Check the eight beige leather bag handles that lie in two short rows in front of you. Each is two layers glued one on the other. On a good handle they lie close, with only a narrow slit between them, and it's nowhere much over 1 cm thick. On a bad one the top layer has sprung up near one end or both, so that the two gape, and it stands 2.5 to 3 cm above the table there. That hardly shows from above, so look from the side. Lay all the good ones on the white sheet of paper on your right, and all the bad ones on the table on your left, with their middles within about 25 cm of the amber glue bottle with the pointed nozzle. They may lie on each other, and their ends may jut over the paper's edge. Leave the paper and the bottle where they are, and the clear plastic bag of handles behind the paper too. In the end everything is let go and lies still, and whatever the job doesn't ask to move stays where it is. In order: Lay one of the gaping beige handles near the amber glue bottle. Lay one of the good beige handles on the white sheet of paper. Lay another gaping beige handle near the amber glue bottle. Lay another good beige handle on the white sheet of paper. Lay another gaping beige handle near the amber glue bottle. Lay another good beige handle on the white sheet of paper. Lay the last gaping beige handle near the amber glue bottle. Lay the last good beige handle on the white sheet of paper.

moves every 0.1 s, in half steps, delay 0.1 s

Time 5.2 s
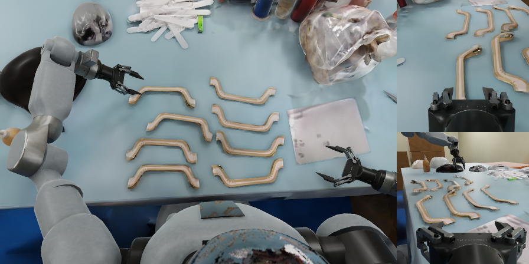C575 R603731286415531543545500589102e627663189 L444737360571570496494502400061e399661275

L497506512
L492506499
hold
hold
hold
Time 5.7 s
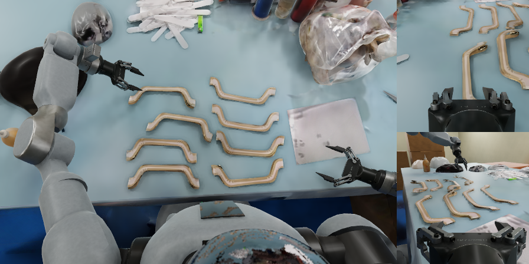C575 R603731286415531543545500589102e627663189 L444738362570571497494501400061e403659280

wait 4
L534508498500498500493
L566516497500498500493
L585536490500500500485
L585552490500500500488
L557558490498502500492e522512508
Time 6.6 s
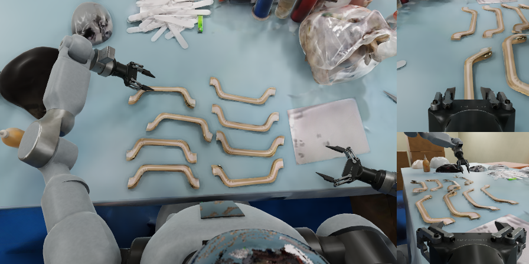C575 R603731286415531543545500589102e627663189 L456742362571571498496501400050e405662278

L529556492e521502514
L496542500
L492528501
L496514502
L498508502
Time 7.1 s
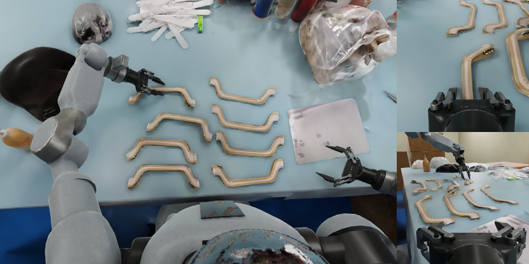C575 R603731286415531543545500589102e627663189 L463752361571570497495500400045e410664281

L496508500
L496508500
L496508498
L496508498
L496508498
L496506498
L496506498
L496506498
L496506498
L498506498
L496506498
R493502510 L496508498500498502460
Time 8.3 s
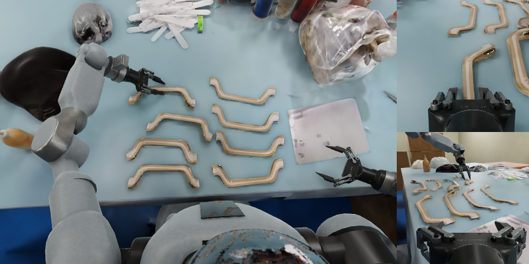C575 R603731286415531543545500589102e627663189 L463752361571570497495500400045e410664281

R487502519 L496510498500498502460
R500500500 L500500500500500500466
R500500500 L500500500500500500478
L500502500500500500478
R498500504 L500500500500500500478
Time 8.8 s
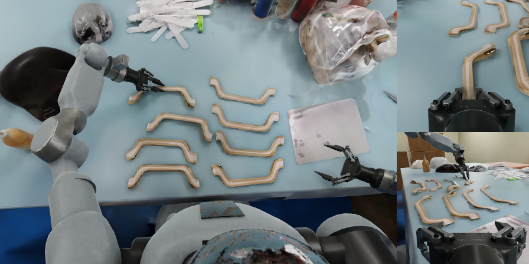C575 R602732288415531543545500589102e627663190 L463752362571570498496501400023e409664281

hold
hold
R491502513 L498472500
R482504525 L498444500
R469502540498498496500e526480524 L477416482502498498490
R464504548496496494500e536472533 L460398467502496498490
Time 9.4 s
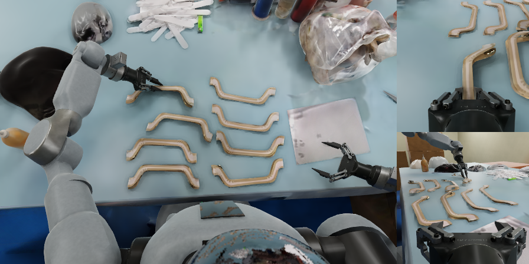C575 R599732292416532543546500589102e628664192 L461746361570571498497500400023e404662277

R452504551495488488500 L428430443502486498490
R447506560495488484500 L417460428502476498490e389460380
R445498570497488484486 L404488413500468500490e396452364
R443500570497488484486 L406488413500468500490
R443502570495488484478e519504570 L412490413500468498490
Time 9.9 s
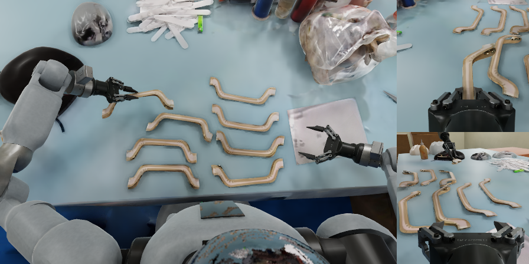C575 R588735306418544535539499592095e634661203 L437735346569571514520500402023e379651251

R445500572495488486485e515508575 L408490419502466498490
R447500572497486484479 L404492417500466500490
R445502572497488484486 L406494417500466500490
R444498574497488484486 L404492419500464500490
R442500574495488484492 L404498415498464498490
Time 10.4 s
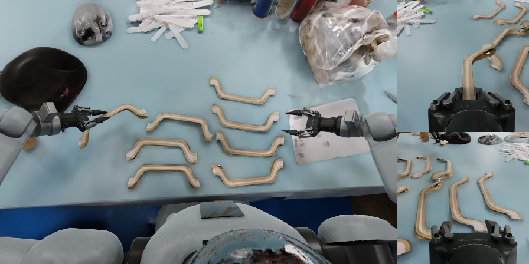C575 R575737324423559524529499596066e635665221 L411734326560571537552501414023e366629225

R442500574495488486495 L404500413498466498490
R442500574497490486500 L400502412498464500490
R449500570497492488500 L402508417498468500490
R451498565497492490500 L406516417496476500490
R462500553498496494500 L432538445498486500490e499498514
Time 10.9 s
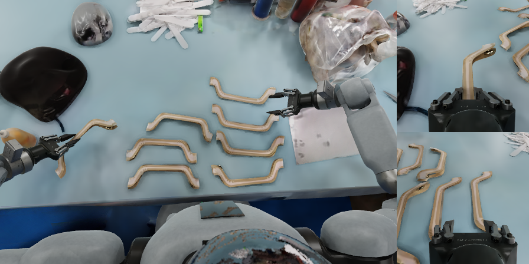C575 R562738340430570515520500598060e629672241 L385735305547570554575500434023e366605219

R467500544 L454554471500494502490e495534514
R482504521e494496528 L486534495
R491500507e503492514 L494506504
R504502500 L498494506
L502494506
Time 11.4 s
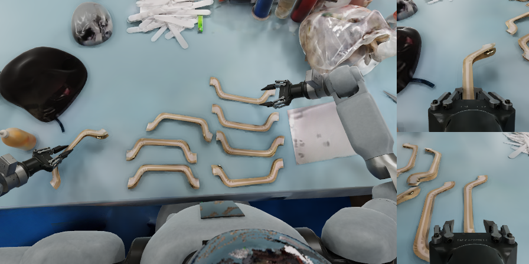C575 R557738347431571514519500598060e625673250 L377743299543571555578500438023e366608220

L502494506
L502494504
L502496504
L502496504
L502498504
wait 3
R478504504 L500520500
R455508509 L500538500
R431514513500498502488 L500544500
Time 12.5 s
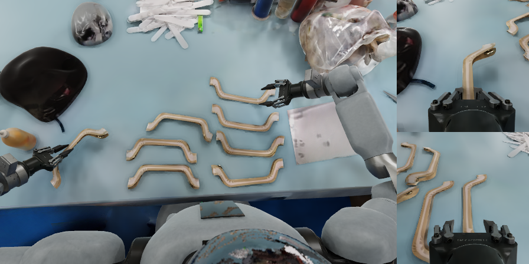C575 R555739348431571514520500598060e624674251 L378745299544571555578500438023e366610220

R421518516500498502488 L494536502
R431534515500500500487 L492522501500500502520
R445546510500500500493 L494510502500500500520
R468546504 L496502504500500500518
R484536503 L498502502500500500506
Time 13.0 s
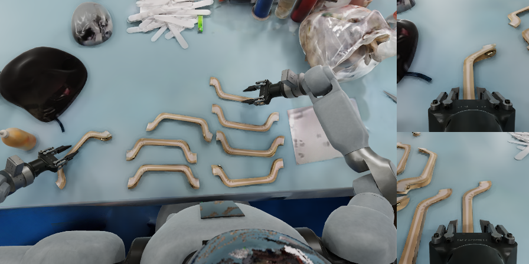C575 R540747351431571513519500598045e616680256 L377751299544571555578500437038e365616220

R496526504 L500484502
R496520502 L500470500
R496512502500500500460 L504450500
R496508500500500500460 L512440499
R496506496500500500468 L538444507500506500500
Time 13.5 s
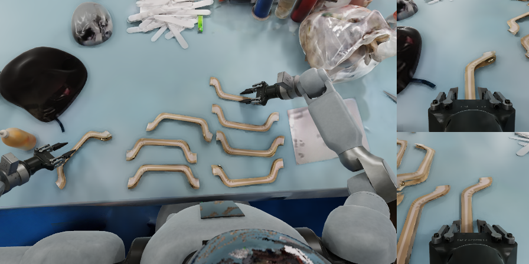C575 R539751352431571514519499598028e614681257 L377743300544571555578500438041e365611220

R498506494500500500477 L561452517500510500500
R498478494498500500477 L582468528500520498500
R498450494498500500477 L586482532500528500500
R523418486 L588494537500532500506
R548402475504504502490 L588498537502532498506
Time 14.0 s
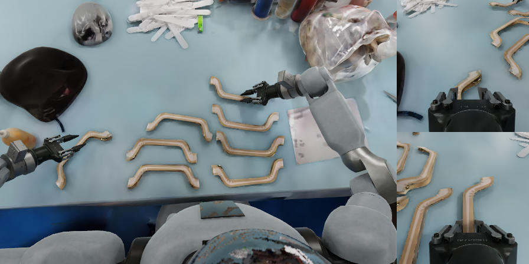C575 R539746350431571513519501598024e617679254 L393735305552572547567500426042e366606220

R586432452502516500490 L585500538502532498508
R599466433502524500490 L584502534500532500506
R610492422500530498490 L581500540502532500508
R610496422500530498490 L579500540502532498505
R612498422500530498490 L579500538502532498507
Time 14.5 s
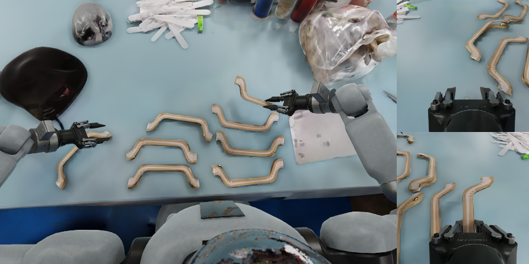C575 R565734335435571528540500592024e633666229 L418736313565571526538499408054e366627223

R612500422500532498490 L577500540502532500505
R614500424500532498490 L579500540502532500505
R614500426498532498490 L579500540502530498500e534596553
R623500441498532500490e478478394 L579502538500530500500e542588561
R626498453500534500490e467498405 L579502538500530500500
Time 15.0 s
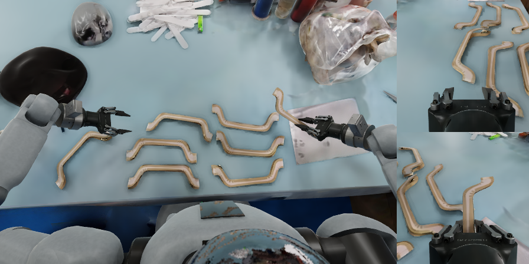C575 R594734318446571545564500577024e638652202 L439737321570571506509499400059e373649235

R636500474500536500490 L579500540502532500500
R638498484500534500490 L580506534500532500500
R639502494502530498490 L574506531500524500500
R635510496502526498490 L566508531500518500500
R596530499500514500490 L551508522500510500500e524498552
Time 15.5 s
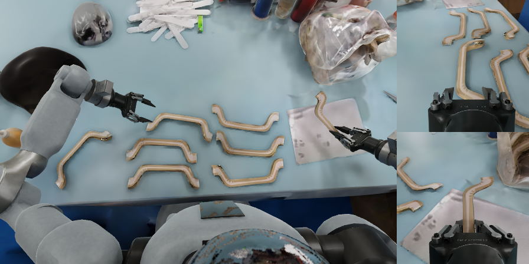C575 R624735314459571557581500558024e633652190 L457737329570571490486501401059e384661252

R562546501500506500490 L545506519e513488541
R526532502 L517508509
R510510501 L506504502
R502496504
R500496504
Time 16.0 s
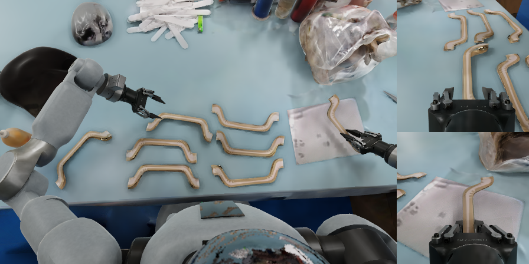C575 R635741314462571559584500555024e634654192 L464738332570571488483501401059e388662259

R500496504
R500496504
R500496504
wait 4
R500520500 L533508492500502500495
R500540500 L565516487500502500495
R500548496 L590534479498502500486
R502542496 L590552477498502500488
R502528496500502502519 L559556482500502500492e525520514
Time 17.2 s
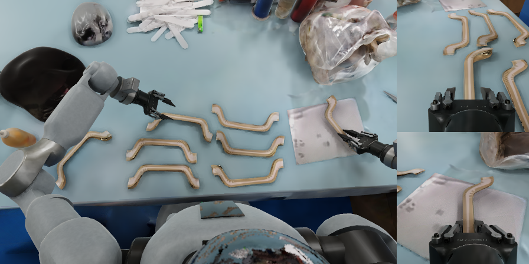C575 R635747315462571559584499555024e634656194 L476742331569571489484500401050e390664260

R500516496500502502519 L531554486e517512511
R500508496498500500517 L504538496
R500504498498500500505 L502524498
R500492498 L500514498500500500460
R500482498 L500510496498500500460
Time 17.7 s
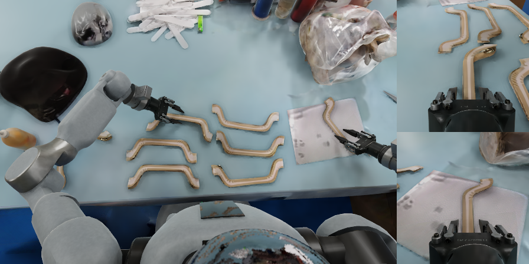C575 R635749314462571559584500555041e634657195 L482751330569571489483501401040e394667262

R498468498 L500508496498502500466
R496460496 L500508496500502500475
R482454497 L500480496500500502475
R470450500 L500450496500500502476
R450460502500490500500 L475416488500498498490
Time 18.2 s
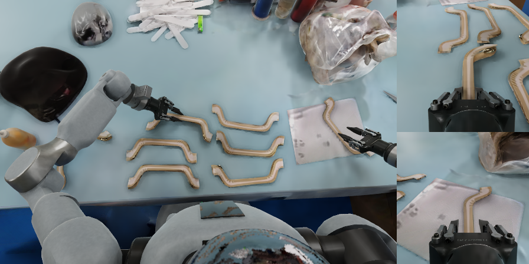C575 R632738315462571559584500554041e634653193 L482749328569572488483499401026e391665259

R436472501500484500500 L451396486502496498490
R430488501500478500500 L408430473502482500490e421436426
R426498501500474500500 L394462462502472498490
R426504501498474500508 L375494449500462500490
R426504501498474500508 L383494453500456498490
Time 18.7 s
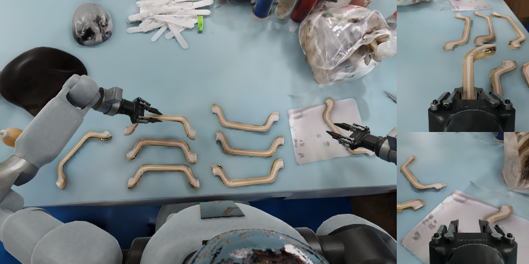C575 R617735316453571552574499567042e636651194 L461735324570571501501500400026e377651245

R428506501500474502509 L381496451500454500490
R428508501500474502505 L381496453500456500490
R428508501498474500507 L381496451500456500490
R428504503498472500505 L379498453498454500490
R428504503500472500506 L379502449498454500490
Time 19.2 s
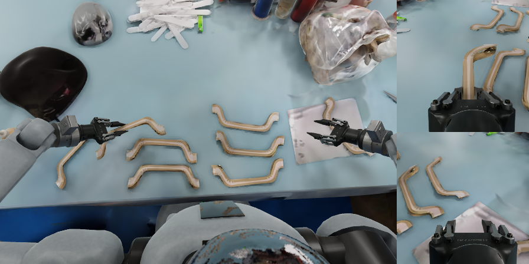C575 R597735317441571539555500584055e640650205 L425733313562571534547501412026e366621222

R430506503500474500500e507512545 L377504449498454500490
R428506501498474500500 L377504449498456500490
R428504503500474500500 L377504451498454500490
R428504503500472500500 L373504453498452500490e511438515
R426504503500472502500 L373504451498454500490e511450519
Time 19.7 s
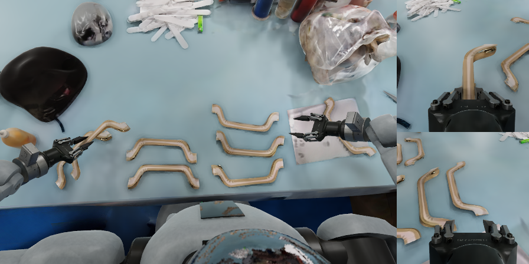C575 R580737317434571523533500594058e641653216 L393734302542570557580500441026e367600219

R427504507500476502500 L373502455498456502490
R431506505500478500500 L371502454498454502490
R438504503500482500500 L373504455500462502490
R442502504500488502500 L375508455500472502490
R452502502500494502500 L404524467500486500490
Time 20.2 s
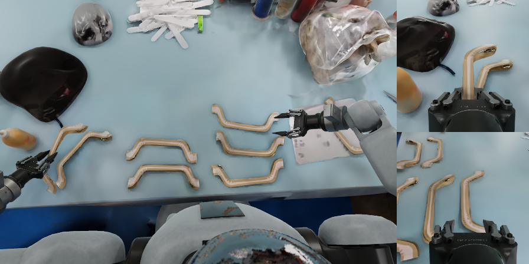C575 R564737319431571512516499599058e638661225 L360734291519571568596500473026e368594221

R458504501 L435538479
R476504498 L469526492
R488502497 L484506499
hold
L504498502
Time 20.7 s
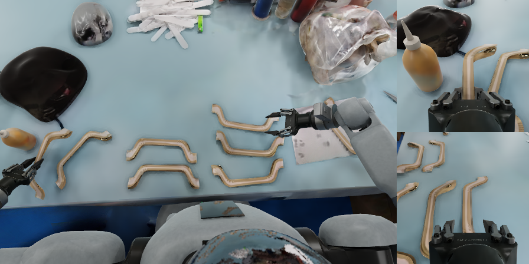C575 R559737319430571511515499599058e635665228 L352739288517571568597500475026e367601221

L504498502
L504498502
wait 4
R468508506498500500496 L500516500
R437514511 L500532500
R413528514500500502486 L500544500
R413542516502500502488 L496546502
R439550508500500502492 L496538502
